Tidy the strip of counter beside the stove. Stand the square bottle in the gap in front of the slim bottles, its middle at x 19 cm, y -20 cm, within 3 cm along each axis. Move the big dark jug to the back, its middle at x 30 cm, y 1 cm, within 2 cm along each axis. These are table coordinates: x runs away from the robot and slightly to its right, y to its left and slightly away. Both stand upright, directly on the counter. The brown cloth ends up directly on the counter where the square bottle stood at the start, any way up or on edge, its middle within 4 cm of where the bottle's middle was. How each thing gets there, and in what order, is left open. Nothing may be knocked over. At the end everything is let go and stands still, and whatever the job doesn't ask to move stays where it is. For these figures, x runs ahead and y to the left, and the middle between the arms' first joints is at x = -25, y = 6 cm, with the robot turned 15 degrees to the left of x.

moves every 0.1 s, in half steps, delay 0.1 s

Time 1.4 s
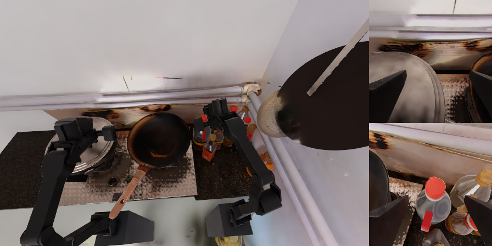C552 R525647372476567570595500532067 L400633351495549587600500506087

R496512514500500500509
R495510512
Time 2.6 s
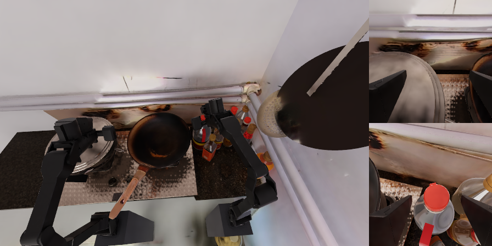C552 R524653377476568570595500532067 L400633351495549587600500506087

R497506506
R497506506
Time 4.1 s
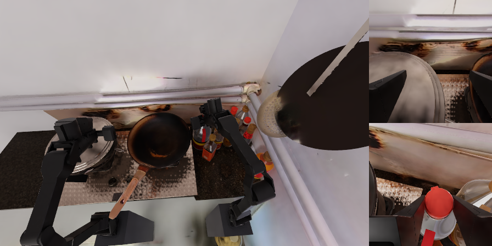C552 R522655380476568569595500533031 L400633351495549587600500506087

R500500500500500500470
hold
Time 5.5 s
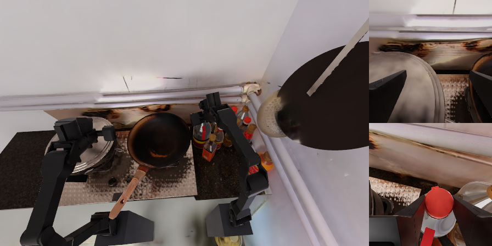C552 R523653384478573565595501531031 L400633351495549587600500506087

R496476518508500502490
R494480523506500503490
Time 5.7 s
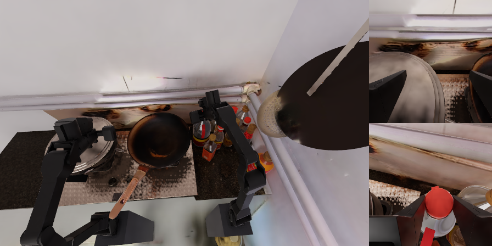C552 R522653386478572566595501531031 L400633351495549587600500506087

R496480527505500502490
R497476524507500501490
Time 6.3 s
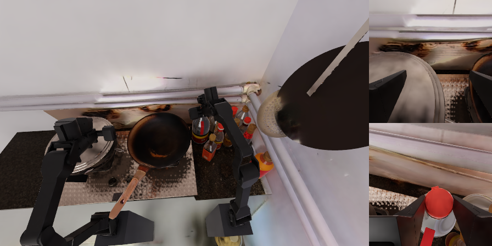C552 R521654393479572565595501530031 L400633351495549587600500506087

R498484508507500501490
R499486510507500501490
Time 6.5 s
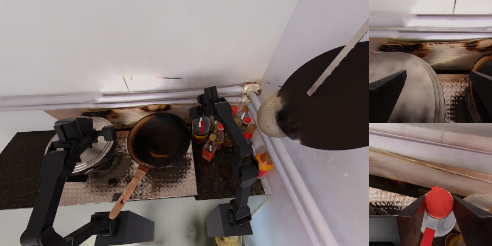C552 R521654394479572566595501530031 L400633351495549587600500506087

R499484510508500502490
R498486508505500502490
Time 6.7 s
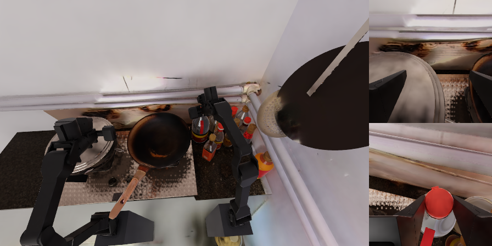C552 R521655395479572566595501530030 L400633351495549587600500506087

R498488508
R497488506
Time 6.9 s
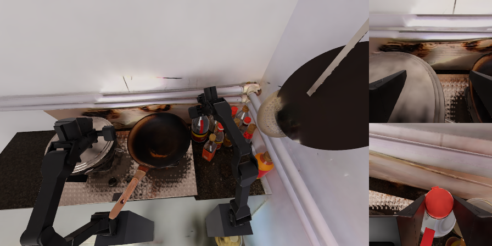C552 R521655395479571567595501530030 L400633351495549587600500506087

R497490506
R497490506
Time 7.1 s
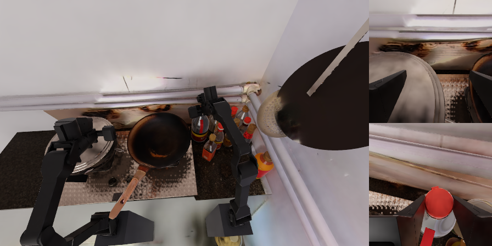C552 R521655396479571567595501530030 L400633351495549587600500506087

R497490504
R498494501
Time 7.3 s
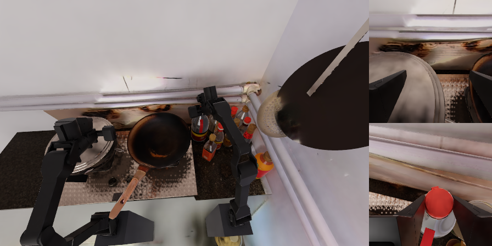C552 R521655397478571567595501530030 L400633351495549587600500506087

R500500500
R499502498
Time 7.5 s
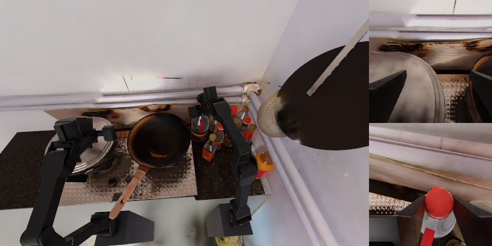C552 R521655397478570568595501530030 L400633351495549587600500506087

R500502500
R498504501
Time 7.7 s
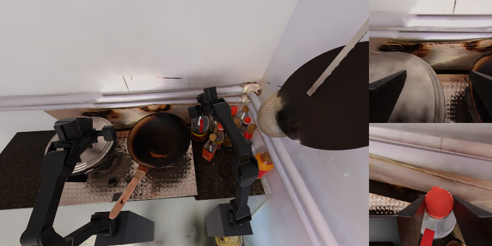C552 R521655397478569569595500530030 L400633351495549587600500506087

R498506501
R500506500
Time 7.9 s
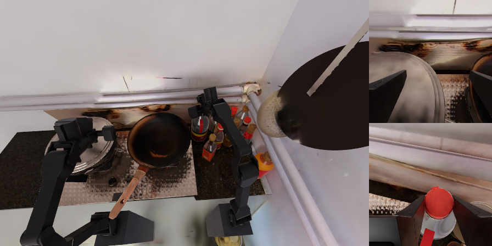C552 R521655397478569569595500530030 L400633351495549587600500506087

hold
hold
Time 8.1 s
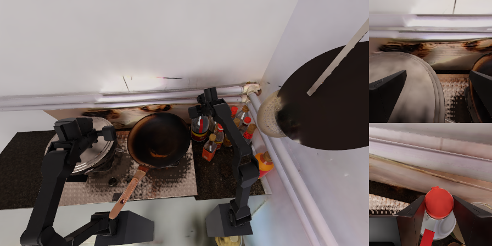C552 R521655397478568570595500530030 L400633351495549587600500506087

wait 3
R500502500500500500540
R498502501500500500540
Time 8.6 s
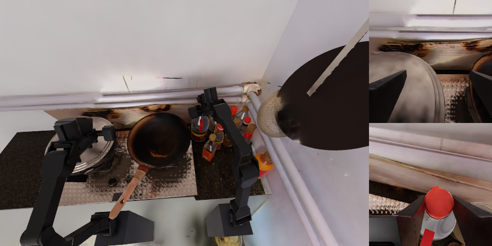C552 R521655397478568570595500530031 L400633351495549587600500506087

R500502500500500500540
R497498499500500500530
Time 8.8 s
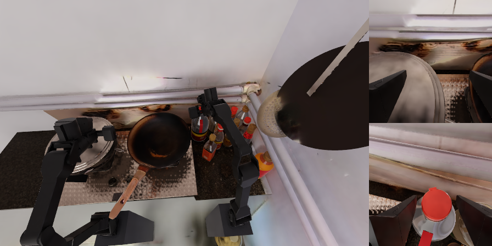C552 R521655397478568570595500530064 L400633351495549587600500506087

R497496499501500502510
R500496500501500502506
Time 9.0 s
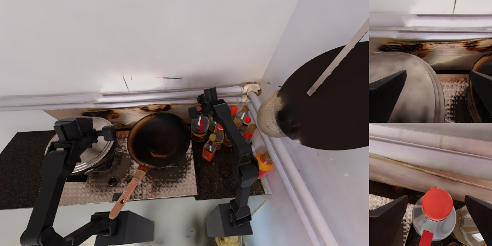C552 R521655397478568570595500530082 L400633351495549587600500506087

hold
hold
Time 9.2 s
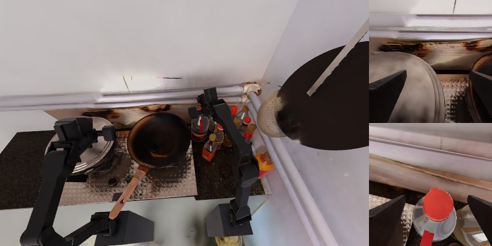C552 R521655397478568570595501530084 L400633351495549587600500506087

hold
hold
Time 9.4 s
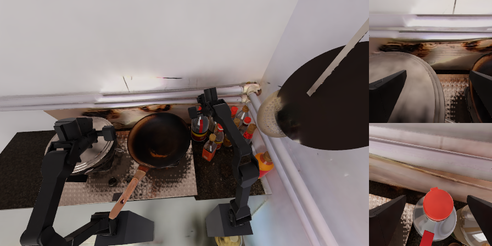C552 R521655397478568570595501530084 L400633351495549587600500506087

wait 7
R501496497
R504492486502500499500
R508486473504500500500
R511480458507500501500
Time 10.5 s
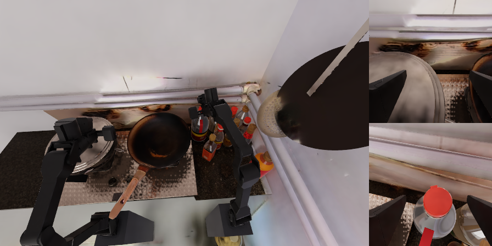C552 R521654395477568570595501530084 L400633351495549587600500506087

R516478446508500502500
R521478434511500503500
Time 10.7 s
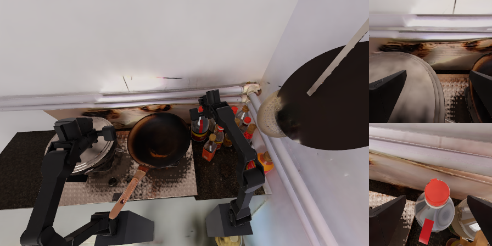C552 R523651389477565572595501530084 L400633351495549587600500506087

R522482427511500503500
R523490420511500503500
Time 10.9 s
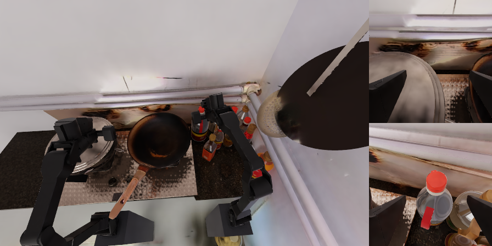C552 R525649384476562574595501530084 L400633351495549587600500506087

R525498416513500502500
R526506413514500504500
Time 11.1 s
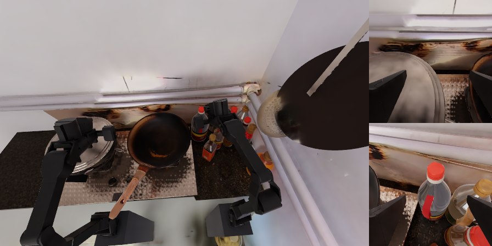C552 R527648375475559577595500530084 L400633351495549587600500506087

R527514415514500504500
R525522420511500503500
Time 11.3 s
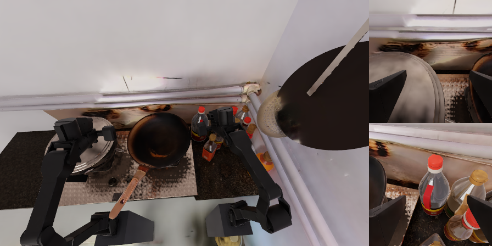C552 R530648367475555580595500530084 L400633351495549587600500506087

R524528426511500503500
R519532435511500503500
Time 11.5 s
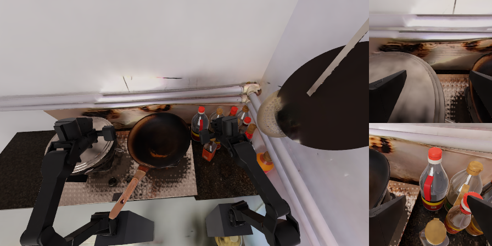C552 R532650359474551582595500530084 L400633351495549587600500506087

R516532446510500501500
R513528457508500502500
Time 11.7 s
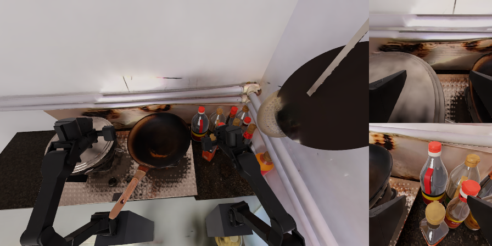C552 R534653352473548584595500530084 L400633351495549587600500506087

R510524467
R506514481
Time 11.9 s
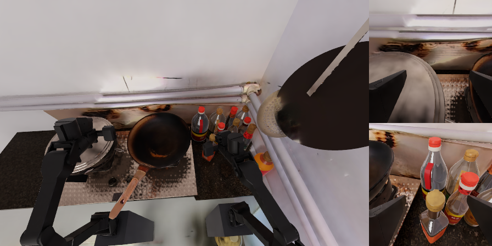C552 R535656348473545585595500530084 L400633351495549587600500506087

R503506494
hold
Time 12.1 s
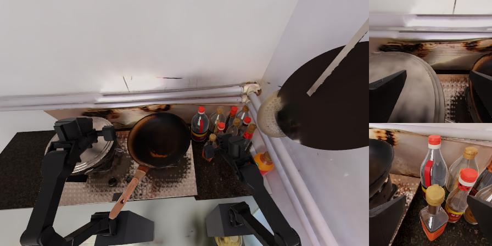C552 R536657347473545585595500530084 L400633351495549587600500506087

hold
hold
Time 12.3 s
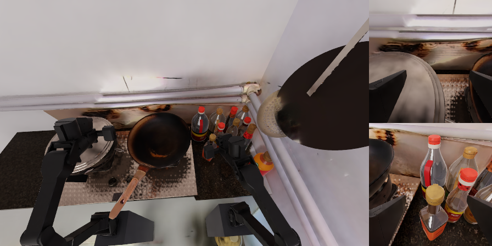C552 R536657347473545585595500530084 L400633351495549587600500506087

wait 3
R497506506502500499474
R496510514502500499474
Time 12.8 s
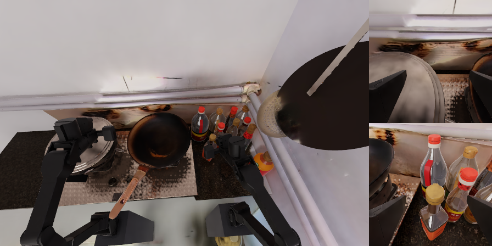C552 R536657347473545585595500530077 L400633351495549587600500506087

R495512516500500500487
R496510514500500500508
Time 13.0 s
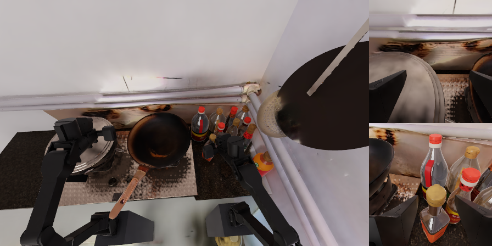C552 R535658348473544585595500530055 L400633351495549587600500506087

R495510512
R497510511
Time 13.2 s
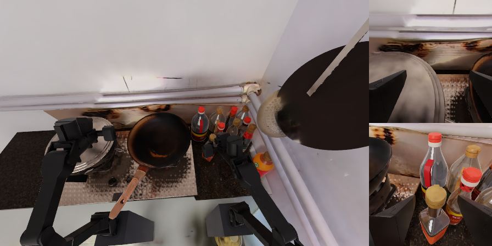C552 R535659350473545585595500530057 L400633351495549587600500506087

R499510510
R499504507
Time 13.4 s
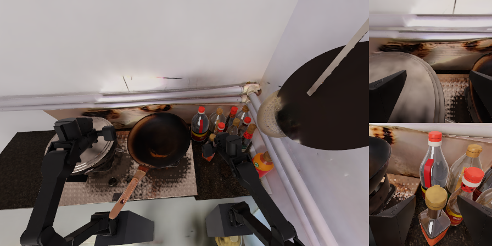C552 R534660351473545585595500530056 L400633351495549587600500506087

R498504508
R498506508
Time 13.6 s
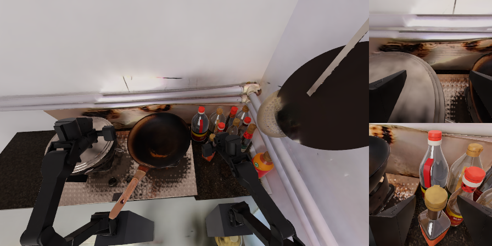C552 R534661351473545585595500530056 L400633351495549587600500506087

R497506506
R497506506
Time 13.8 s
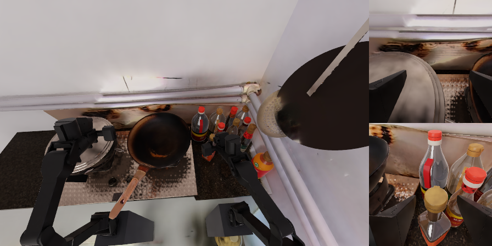C552 R534661352473545585595500530056 L400633351495549587600500506087

R498506508
R498506508
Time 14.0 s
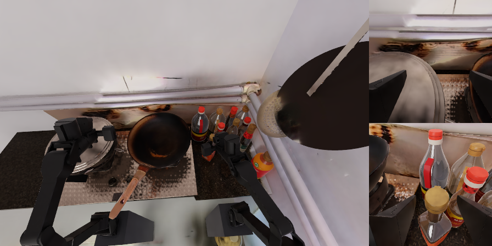C552 R534662353473545585595500530056 L400633351495549587600500506087

R498506505
R499506507
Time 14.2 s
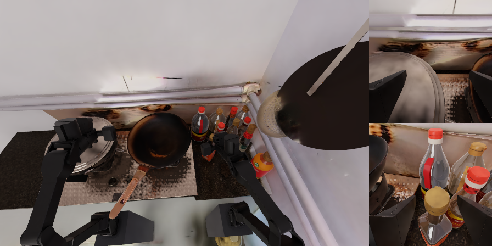C552 R534663353473545585595500530056 L400633351495549587600500506087

R498506508
R498506508
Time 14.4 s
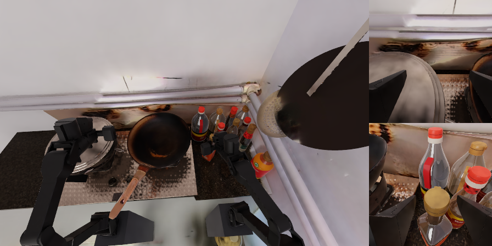C552 R534663354473545585595500530056 L400633351495549587600500506087

R497506506
R497504504
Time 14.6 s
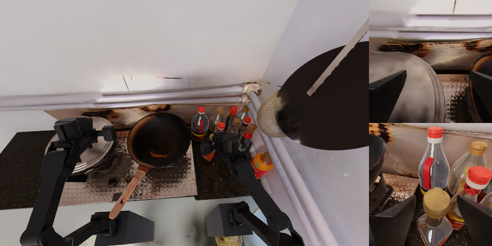C552 R533664355473545585595500530056 L400633351495549587600500506087

hold
hold
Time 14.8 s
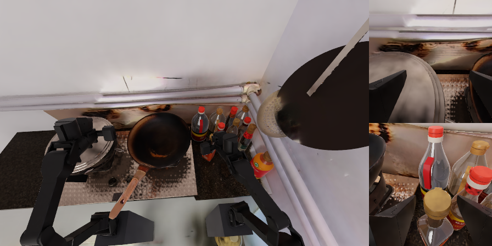C552 R533664355473545585595500530056 L400633351495549587600500506087

hold
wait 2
R500502500500500500460
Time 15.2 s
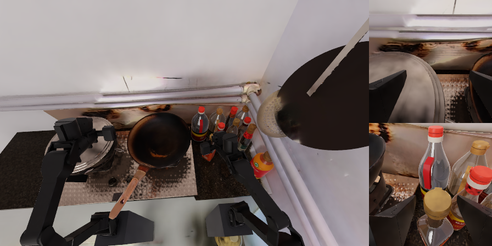C552 R533664355473545585595500530056 L400633351495549587600500506087

R500500500500500500460
R501500502500500500460
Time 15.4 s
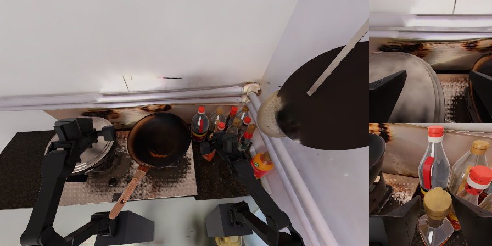C552 R533664355473545585595500530037 L400633351495549587600500506087

R500498500503500501471
R500500500500502500471
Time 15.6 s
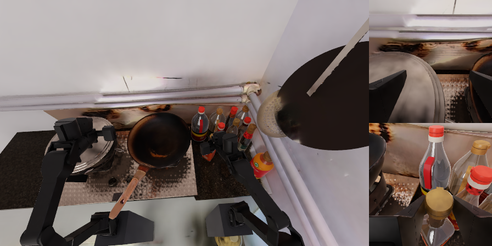C552 R533664355473545585595500530030 L400633351495549587600500506087

R500500500500500500471
hold
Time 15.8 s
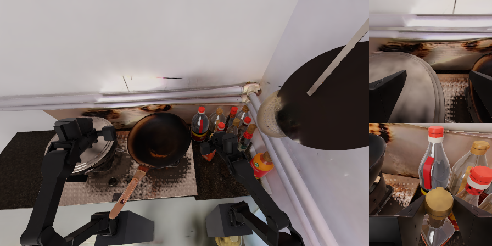C552 R533664355473544585595500530030 L400633351495549587600500506087

hold
hold
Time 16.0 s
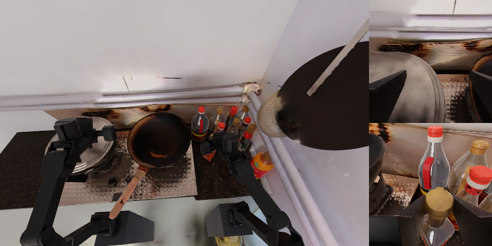C552 R533664355473544585595500530030 L400633351495549587600500506087

hold
R503488501
R504478500500502500490
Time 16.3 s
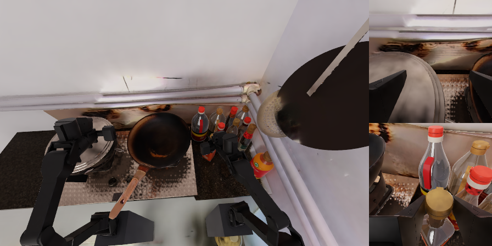C552 R533664355473545585595500530030 L400633351495549587600500506087

R506470499
R504472500
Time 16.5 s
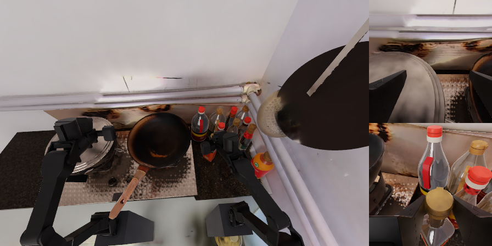C552 R534663355473546585595500530030 L400633351495549587600500506087

R516476496503506501490
R524482494503512501490
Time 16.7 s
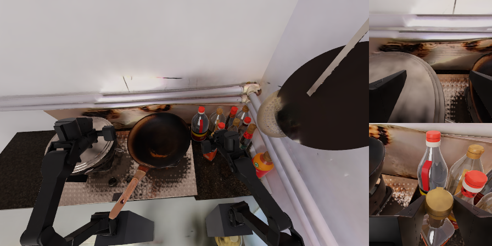C552 R534660355474546585596500529030 L400633351495549587600500506087

R527484490503514501490
R527482492503514501490
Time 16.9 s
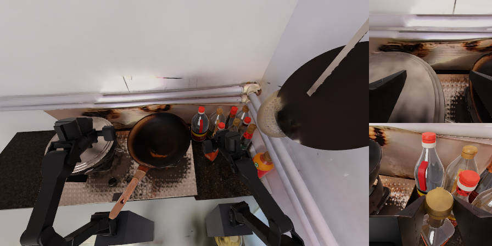C552 R537659354478545586597499525030 L400633351495549587600500506087

R527482490501512502490
R527486492501514502490
